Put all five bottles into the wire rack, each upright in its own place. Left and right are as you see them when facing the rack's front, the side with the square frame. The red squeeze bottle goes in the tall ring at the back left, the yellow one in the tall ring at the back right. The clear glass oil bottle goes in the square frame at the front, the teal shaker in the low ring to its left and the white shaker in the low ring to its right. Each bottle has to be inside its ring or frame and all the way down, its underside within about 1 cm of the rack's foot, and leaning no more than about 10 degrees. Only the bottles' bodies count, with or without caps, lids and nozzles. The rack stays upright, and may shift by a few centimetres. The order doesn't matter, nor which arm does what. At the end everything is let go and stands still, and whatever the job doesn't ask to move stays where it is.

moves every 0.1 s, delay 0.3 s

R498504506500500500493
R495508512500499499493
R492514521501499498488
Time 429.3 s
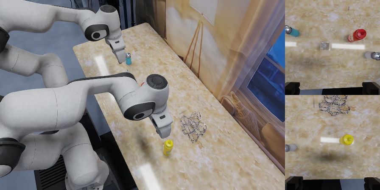C556 R510698345500600500543500410078e406613296 L463696447503600500542499409078e358613397

R491517525501498498490
R490519527502498498494
R491519528502498497508
R490519527502498497500
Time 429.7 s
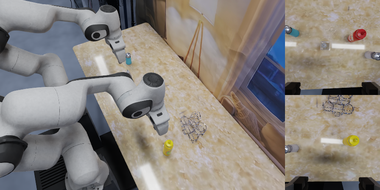C556 R507702351502600500545499411051e407612296 L463696447503600500542499409078e358613397

R490519527501498497500
R491519528502498498500
R491520528502497498500
R490521527502497498500
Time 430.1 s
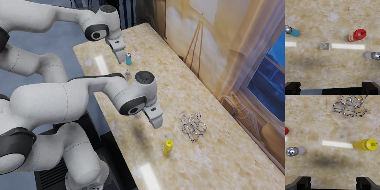C556 R503710362506600503548499412058e412611298 L463696447503600500542499409078e358613397

R490520527502498497500
R490520527502498497500
R491520526502498497500
R491521527502498498500
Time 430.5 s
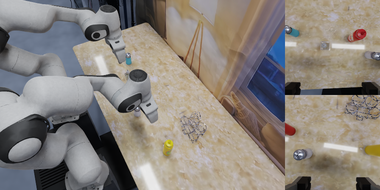C556 R499718374509599505552500414058e418608303 L463696447503600500542499409078e358613397

R491520527502498498500
R491520527501498498500
R492519526501498497500
R495513516
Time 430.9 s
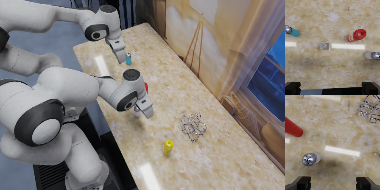C556 R495726384512599508554500416058e426607311 L463696447503600500542499409078e358613397

R497510513501499498500
R497509512501498498500
R495512515
R497511512
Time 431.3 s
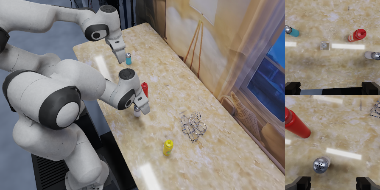C556 R493732391515598510556500417058e434607319 L463696447503600500542499409078e358613397

R500506509501499499500
R498505508
R497506506
R499506505
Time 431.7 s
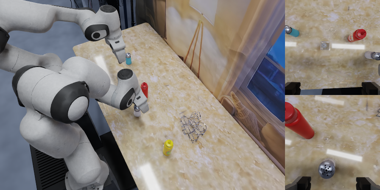C556 R491736396516598511558500418058e438607323 L463696447503600500542499409078e358613397

R499505506
R499506506
R499504505
R500502503
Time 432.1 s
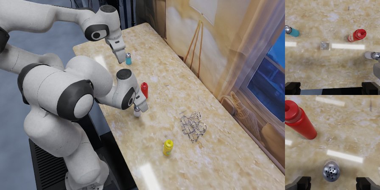C556 R490738398517598512558500419058e441607325 L463696447503600500542499409078e358613397

hold
hold
hold
hold
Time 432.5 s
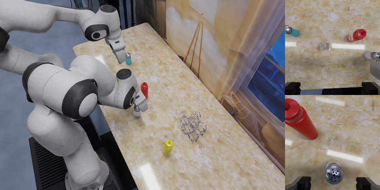C556 R490739399517598512558500419058e443608326 L463696447503600500542499409078e358613397

R501508500
R501517499
R502524499
R502525500
R502521501
R501519502
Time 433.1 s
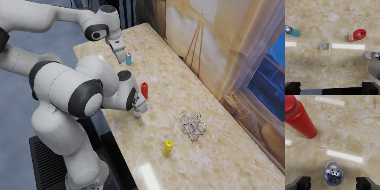C556 R490744399516598512558500419058e449609328 L463696447503600500542499409078e358613397

R501513502500500499493
R501509501500500499493
R500503501501500499486
R500501501501500500486
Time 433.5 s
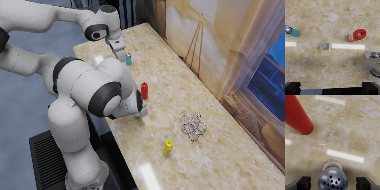C556 R490752399517598512558500419055e459613332 L463696447503600500542499409078e358613397

R501500501500500500486
R501500500500500500486
R500500500500500500493
R500500500500500500493
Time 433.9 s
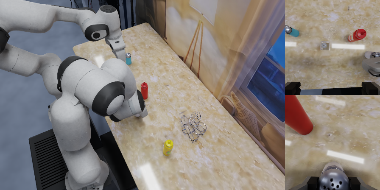C556 R490753399517598512558500418037e461614334 L463696447503600500542499409078e358613397

R505493497500499500493
R511486493
R519479486
R521479482499498500490
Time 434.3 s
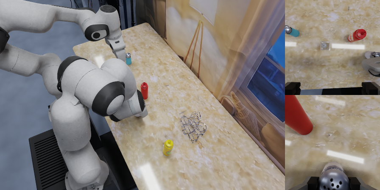C556 R491753399517598512558500419036e459613332 L463696447503600500542499409078e358613397

R523482482
R524483483500498500490
R525486482500497500490
R526488480
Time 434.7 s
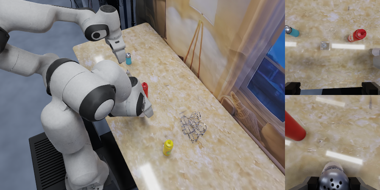C556 R500745393517598512560500420036e453610327 L463696447503600500542499409078e358613397

R527491480500498500490
R528493481
R529496481500498500490
R530498481500497501490
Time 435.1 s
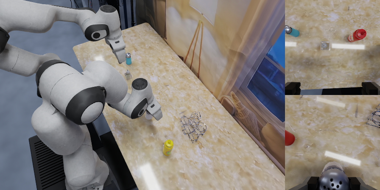C556 R510740385517598513562500422036e449608324 L463696447503600500542499409078e358613397

R530501482
R530502482500498500490
R530502483500498500490
R530502482500497500490
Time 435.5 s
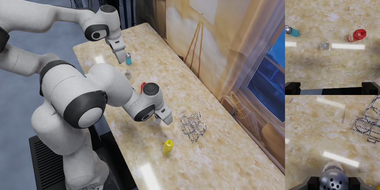C556 R522739377516598514564500424036e452609323 L463696447503600500542499409078e358613397

R530502483
R530502483500498500490
R530501483
R531500483500498500490
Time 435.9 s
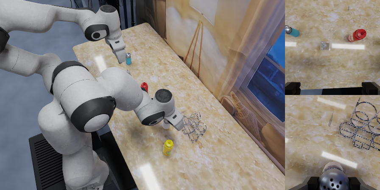C556 R535740370516598514567500426036e458610322 L463696447503600500542499409078e358613397

R531499484500497500490
R529498485
R518499491
R515498493
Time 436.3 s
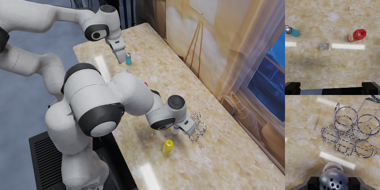C556 R547740362516598514569499428036e464612320 L463696447503600500542499409078e358613397

R514498494
R518498491
R514499492
R510499496
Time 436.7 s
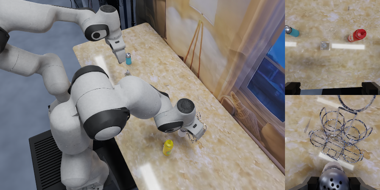C556 R554739359516598515569499428036e468613319 L463696447503600500542499409078e358613397

R508499498
R508499497
R507500497
R507499497
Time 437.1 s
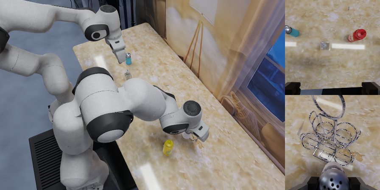C556 R559739356516598515569499428036e470614318 L463696447503600500542499409078e358613397

R507499497
R506499498
R503500499
hold
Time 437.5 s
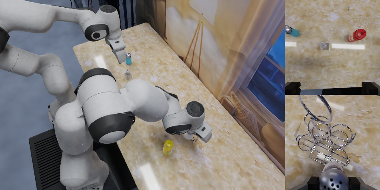C556 R562738355516598515569500428036e472615318 L463696447503600500542499409078e358613397

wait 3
R504499501
R508499503
R513501505
R515504506
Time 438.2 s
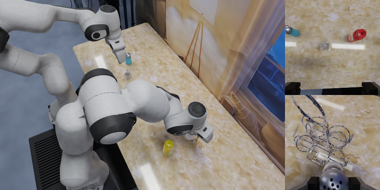C556 R563738355516598515570499428036e473616318 L463696447503600500542499409078e358613397

R513506505
R510506503
R506507502
R503508501
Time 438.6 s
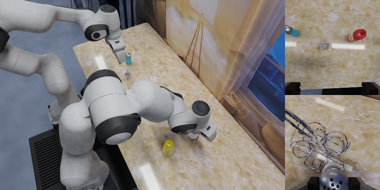C556 R568740357516598515570500428036e476618319 L463696447503600500542499409078e358613397

R501510501
R501509500
R501505500
R501504500
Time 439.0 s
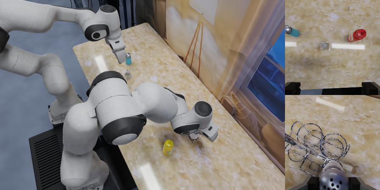C556 R570743357516598515570500428036e480620319 L463696447503600500542499409078e358613397

R500505500
R500506500
R500505500500496499490
R500504500500492499490
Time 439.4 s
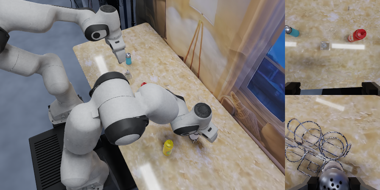C556 R570745357516598515570500428036e481621319 L463696447503600500542499409078e358613397

R500504500500490500490
R501505499500488500490
R501502500500493500490
hold
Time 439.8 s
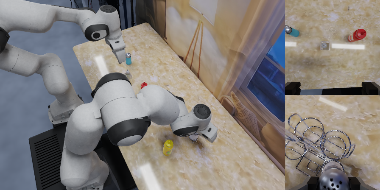C556 R570747357515598516576499435036e483622319 L463696447503600500542499409078e358613397

hold
hold
hold
hold
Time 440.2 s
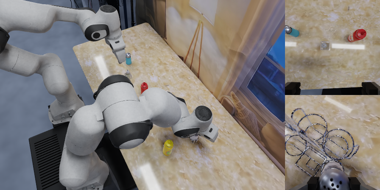C556 R570748357514598517580499440036e484623318 L463696447503600500542499409078e358613397

R500504500
R499509500
R500511500
R501510500
R501506500
R501504501
R501503501500500500517
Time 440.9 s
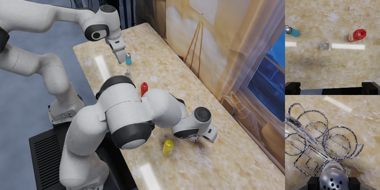C556 R570751357514598517580499440036e485624318 L463696447503600500542499409078e358613397

R501502500500500500517
R501501500500500500515
hold
hold
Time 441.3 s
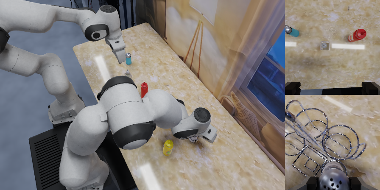C556 R570752357514598517580499440054e486624318 L463696447503600500542499409078e358613397

hold
R497493498498502501500
R494484495496505503500
R487475492493509506500
R482472490491511508500
R479474488490512509500
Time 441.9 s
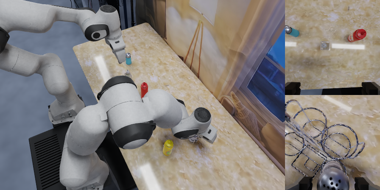C556 R569750356512598514578499437054e484623319 L463696447503600500542499409078e358613397

R478475488491513509500
R477476487491513510505
R475477487492513510505
R474479487492513511505
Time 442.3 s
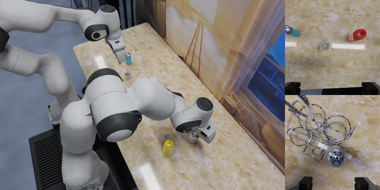C556 R561739352501600500566500425054e474616320 L463696447503600500542499409078e358613397

R473481487493513511500
R472483486494513512500
R473485487495512511500
R483491492497507507500
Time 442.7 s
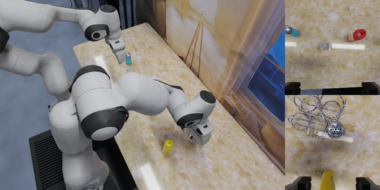C556 R551730347484598490550499413057e466613319 L463696447503600500542499409078e358613397

R485495494498506505500
R483498494498507506500
R481497492498507507500
R486496495499506505500
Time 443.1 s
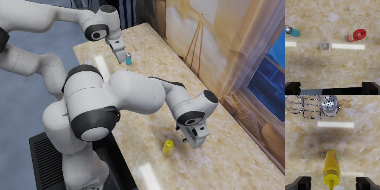C556 R543726343472595487538499408057e462611318 L463696447503600500542499409078e358613397

R489499496499504504500
R491500497500502502500
R492501497500502502500
R491501497
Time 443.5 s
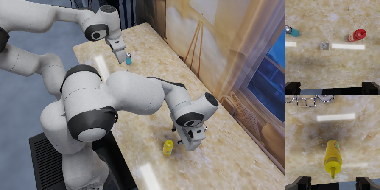C556 R537726340463592487530499405057e461610317 L463696447503600500542499409078e358613397

R491501497500502502500
R492500497
R494500498500502501500
R497500499
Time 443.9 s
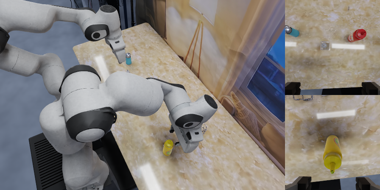C556 R534726339461591488528499404057e460610317 L463696447503600500542499409078e358613397

R498500501
hold
hold
hold
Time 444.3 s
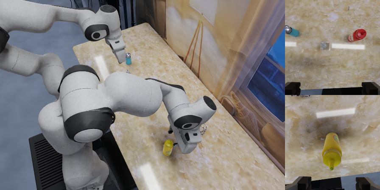C556 R533726338460591488527499404057e459610317 L463696447503600500542499409078e358613397

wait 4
R499509499
R498518499
R497528499
R497529500
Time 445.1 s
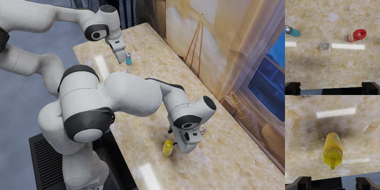C556 R532727338460591488527499404057e460610317 L463696447503600500542499409078e358613397

R497525499
R497521499
R499515499500500500493
R500511499500500500493
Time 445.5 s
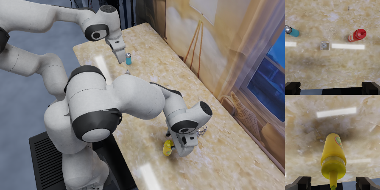C556 R531737338459591489527500404057e464612318 L463696447503600500542499409078e358613397

R501504499500500500486
R501502499500499500486
R501501500500499500486
R501501500500500500486
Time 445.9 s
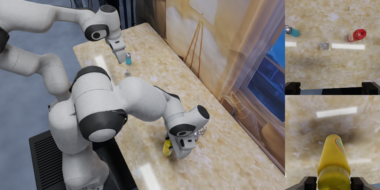C556 R530742338459591489527500404046e467613319 L463696447503600500542499409078e358613397

R501501500499500500493
R501501500499500500493
R504493500500503500493 L501504506500500500493
R507486501500506500490 L502507513500500500493
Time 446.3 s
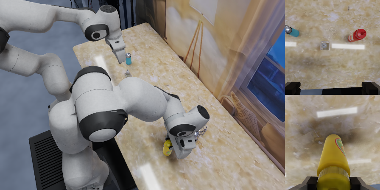C556 R530742338459591489527500404037e467613318 L463696447503600500542499409078e358613397

R512479502500509500490 L503513522500503499486
R513476503500512500490 L504515527501506498495
R516477504500514500490 L504517529501506498493
R517478503500515500490 L504518529501506498506
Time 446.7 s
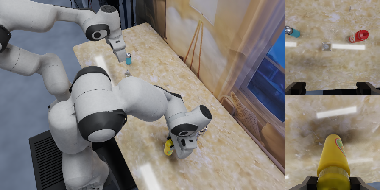C556 R533737338459591491519499402037e467613318 L464699452503600500541499409067e361611399

R519478504500515500490 L505517529501507498500
R519479504501515501490 L505516529501507498500
R521480504501515501490 L504516529501507498500
R523481504500516501490 L505517530501507498500
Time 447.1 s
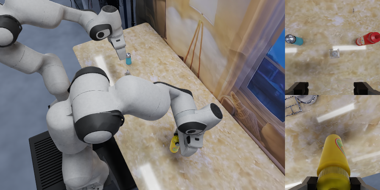C556 R540728339459591500498499400037e466612317 L466706464507600501532499405057e369608405

R523483505500516500490 L505518530501507498500
R523483506500515500490 L505517529500506498500
R524485506501515500490 L506517528500506497500
R525486507500515501490 L505517528500507497500
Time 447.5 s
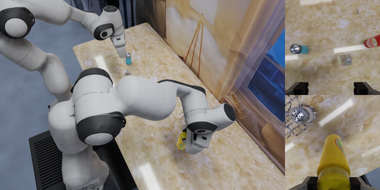C556 R549720341460591510475499403037e468613316 L467712476509600502522500402057e378607412

R526489508500513501490 L505518528500507497500
R526490509500510501490 L506519528500507497500
R526493512501506500490 L506519528500507497500
R525495512501504500490 L506520527500507498500
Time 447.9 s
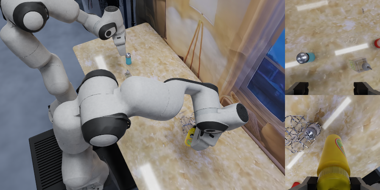C556 R559715343463591518455499411037e472615317 L469719487513599501513500401057e389607419

R525498514 L505519527500506498500
R523500515 L505518526500506497500
R515500511 L503512516500504498500
R511501509 L502510513500503498500
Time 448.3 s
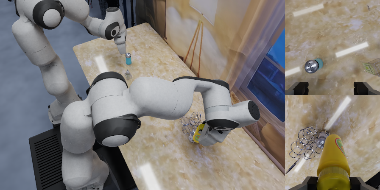C556 R569713348464591521449500414037e479619318 L471727498517599500503500400057e400609425

R510500508 L503509512500504499500
R512501509 L503512515500504499500
R509502509 L503511512
R504500504 L503504505
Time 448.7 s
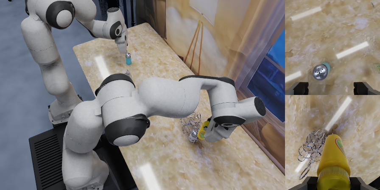C556 R575714352464591521449500414037e484623319 L472731504520598499497500400057e408611429

R503498504 L500503504500501499500
R504499504 L501505504
R505500506 L501507506
R505501506 L502507506500501499500
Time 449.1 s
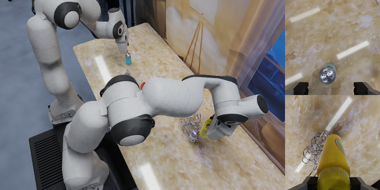C556 R578715354464591521449500414037e487625320 L473734508520598499495500400057e412613432

R505500506 L502506506
R505500505 L501506506
R503500504 L501504504
L501502501
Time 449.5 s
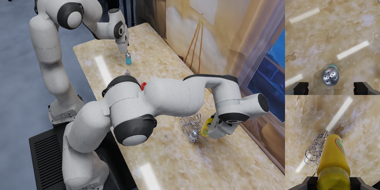C556 R580715356464591521449500414037e488626321 L473736510521598499494500400057e414614433

hold
hold
hold
hold
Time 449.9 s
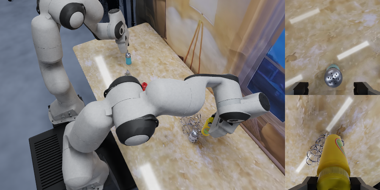C556 R580715357464591521449500414037e489627322 L473737511521598499493500400057e415615434

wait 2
R498499506
R497498512
R496498519
R497499521
R498503518
R499506514
R500512508
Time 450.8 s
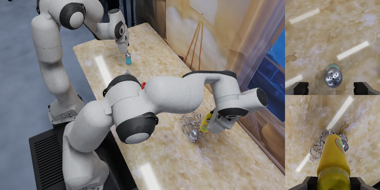C556 R579714363464591521449500414037e489627323 L473737511521598499493500400057e415615434

R501515505
R501518502
R501519501
R500519500
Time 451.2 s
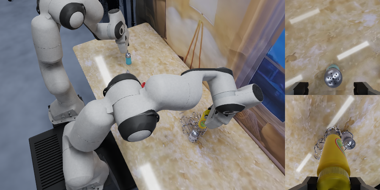C556 R578718368464591521449500414037e490628325 L473737511521598499493500400057e415615434

R500518500
R500522500
R501524500
R501520500
